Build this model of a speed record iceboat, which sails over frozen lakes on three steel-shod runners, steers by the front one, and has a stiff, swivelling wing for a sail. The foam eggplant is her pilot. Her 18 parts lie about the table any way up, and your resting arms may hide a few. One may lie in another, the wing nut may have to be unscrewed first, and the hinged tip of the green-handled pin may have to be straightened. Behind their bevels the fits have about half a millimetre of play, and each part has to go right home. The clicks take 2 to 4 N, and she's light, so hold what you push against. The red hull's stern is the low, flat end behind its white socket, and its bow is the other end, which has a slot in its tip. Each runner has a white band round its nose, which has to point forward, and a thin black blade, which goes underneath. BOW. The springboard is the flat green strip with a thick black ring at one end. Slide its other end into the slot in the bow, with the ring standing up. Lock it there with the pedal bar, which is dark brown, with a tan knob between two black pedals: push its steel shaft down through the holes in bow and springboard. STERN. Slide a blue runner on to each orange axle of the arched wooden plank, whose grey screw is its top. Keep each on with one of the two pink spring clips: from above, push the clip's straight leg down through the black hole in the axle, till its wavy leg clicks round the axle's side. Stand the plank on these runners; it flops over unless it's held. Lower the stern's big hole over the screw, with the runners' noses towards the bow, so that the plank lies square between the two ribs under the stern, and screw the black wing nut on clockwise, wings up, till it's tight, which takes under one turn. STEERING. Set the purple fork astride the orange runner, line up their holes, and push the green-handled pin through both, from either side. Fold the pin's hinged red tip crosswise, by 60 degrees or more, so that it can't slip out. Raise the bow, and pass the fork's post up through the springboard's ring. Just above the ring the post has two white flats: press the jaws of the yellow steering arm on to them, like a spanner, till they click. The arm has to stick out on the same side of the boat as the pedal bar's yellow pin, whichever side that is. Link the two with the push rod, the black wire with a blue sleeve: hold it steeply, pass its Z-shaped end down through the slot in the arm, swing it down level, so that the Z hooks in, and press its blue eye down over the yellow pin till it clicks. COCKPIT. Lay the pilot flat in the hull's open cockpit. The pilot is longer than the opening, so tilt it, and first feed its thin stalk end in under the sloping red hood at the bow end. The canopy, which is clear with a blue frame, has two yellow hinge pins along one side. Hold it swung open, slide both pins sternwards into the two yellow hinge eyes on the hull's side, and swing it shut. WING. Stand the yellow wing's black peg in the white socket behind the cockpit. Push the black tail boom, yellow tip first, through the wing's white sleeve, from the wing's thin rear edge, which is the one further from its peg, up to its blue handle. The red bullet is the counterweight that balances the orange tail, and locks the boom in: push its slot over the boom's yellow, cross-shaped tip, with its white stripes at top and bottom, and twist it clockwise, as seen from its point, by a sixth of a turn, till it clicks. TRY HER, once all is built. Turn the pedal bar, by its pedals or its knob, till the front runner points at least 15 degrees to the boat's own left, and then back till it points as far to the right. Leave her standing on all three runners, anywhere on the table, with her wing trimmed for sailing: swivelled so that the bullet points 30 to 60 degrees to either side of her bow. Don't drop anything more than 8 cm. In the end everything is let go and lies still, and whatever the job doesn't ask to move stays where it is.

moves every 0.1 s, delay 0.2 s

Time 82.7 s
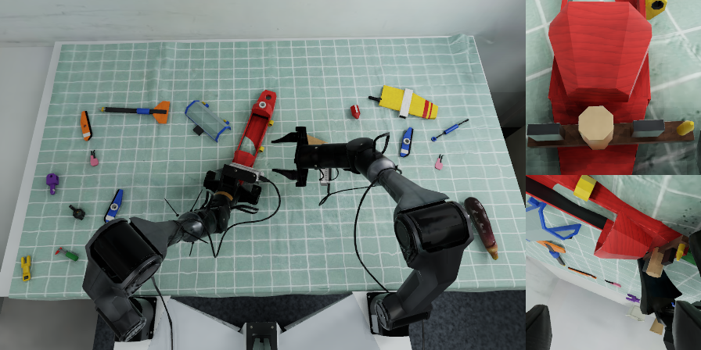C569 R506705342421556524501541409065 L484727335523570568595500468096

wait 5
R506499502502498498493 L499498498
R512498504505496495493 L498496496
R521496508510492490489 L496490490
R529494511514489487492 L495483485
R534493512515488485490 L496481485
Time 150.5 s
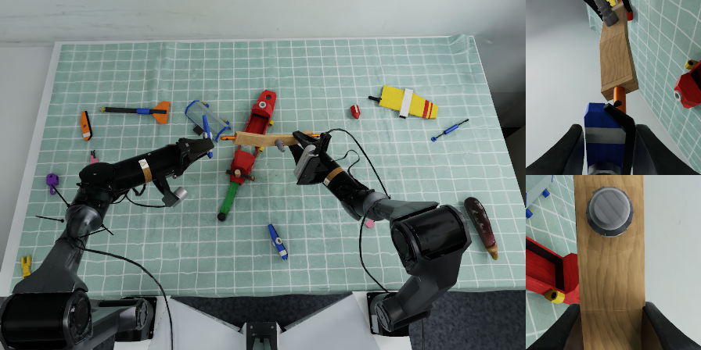C569 R518697351440518578529414542030 L471673334579534552457590506026

L505513503497498499490
L503512504497498499490
L500511504497497499490
L498509503497497499490
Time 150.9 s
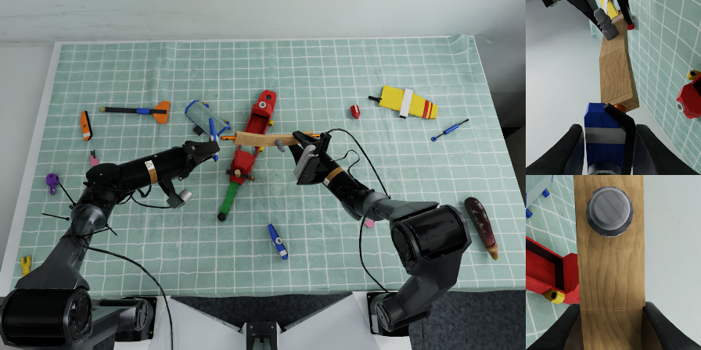C569 R518697351440518578529414542030 L474675334580534550457590508026

L498508503497497500490
L498508502497497500490
L498508502497497499490
L498507502497497499490
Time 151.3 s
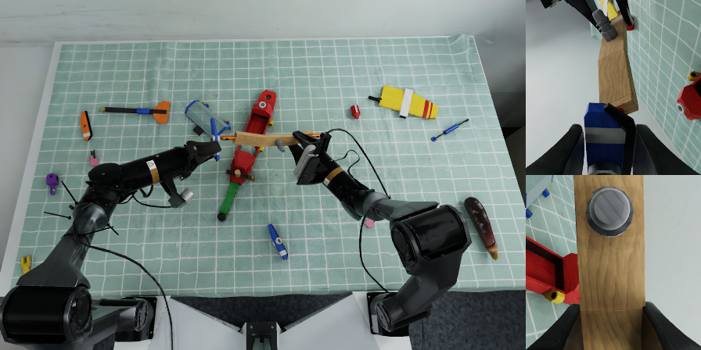C569 R518697351440518578529414542030 L474675334580534550457590508026

L498504501
L499502501
hold
hold
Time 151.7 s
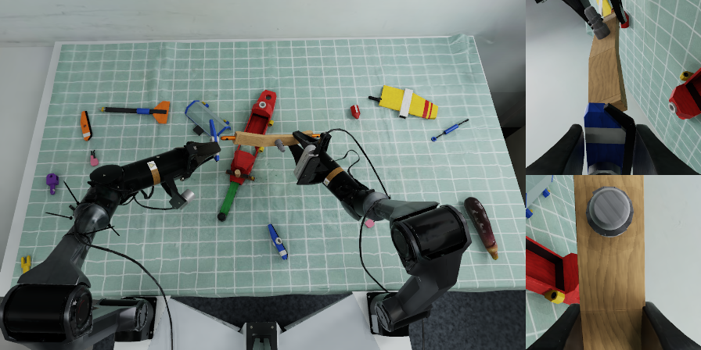C569 R518697351440518578529414542030 L474677334579535551457590505026

hold
L502500502500497501490
L503499505500495503490
L503499504500495503490
L501496502501497501490
L500493501
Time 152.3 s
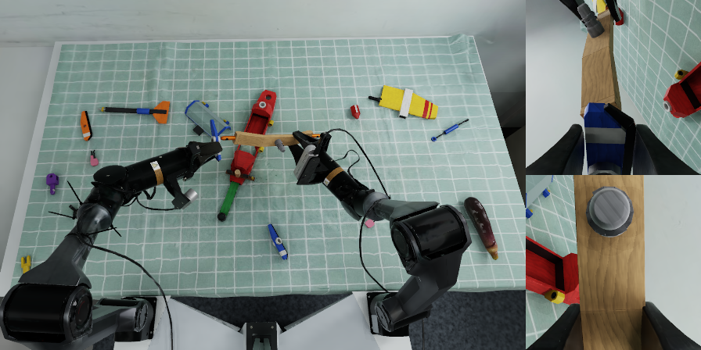C569 R518697351440518578529414542030 L474678335576537553455589502026

L500493500
L500493499
L500493499
L500494499
